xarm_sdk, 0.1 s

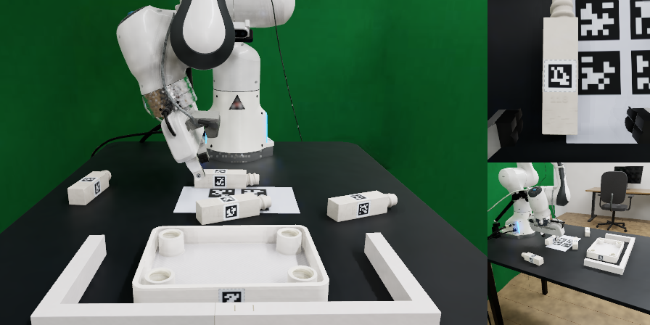R 232 -85 53, 0 39 -92, 100 -7 -2, 79. Camera 1016 -68 279, -96 8 -28, 8 100 1
arm.set_servo_cartesian([232.4, -84.6, 53.0, -178.5, -22.8, 85.6])
arm.set_gripper_position(838)

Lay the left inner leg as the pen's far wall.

arm.set_servo_cartesian([266.4, -62.8, 86.6, -180.0, -23.9, 91.5])
arm.set_gripper_position(828)
